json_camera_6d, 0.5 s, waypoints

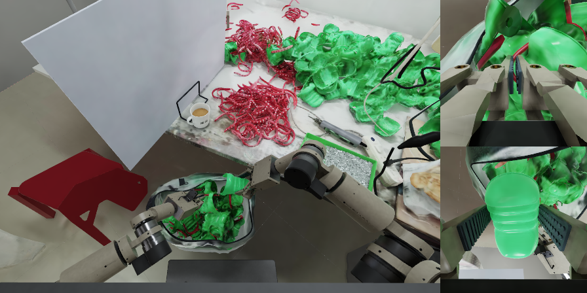R 70 136 744, -49 40 77, -22 81 -55, 58. L -73 200 822, 42 4 91, 75 55 -36, 3. Base. Head 0 58. Camera 672, -1 -54 -84
{"right": {"position": [0.070, 0.136, 0.744], "rotation": [0.843, 0.439, 0.312, -0.215, 0.806, -0.552], "gripper": 0.058}, "left": {"position": [-0.073, 0.200, 0.822], "rotation": [0.517, -0.832, -0.203, 0.748, 0.554, -0.365], "gripper": 0.003}, "base": [0.000, 0.000, 0.000], "head": [0.000, 1.013]}

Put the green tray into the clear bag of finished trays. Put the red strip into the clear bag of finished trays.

{"right": {"position": [0.070, 0.137, 0.744], "rotation": [0.842, 0.439, 0.312, -0.215, 0.806, -0.552], "gripper": 0.017}, "left": {"position": [-0.073, 0.198, 0.823], "rotation": [0.513, -0.835, -0.201, 0.754, 0.550, -0.359], "gripper": 0.022}, "base": [0.000, 0.000, 0.000], "head": [0.000, 1.011]}
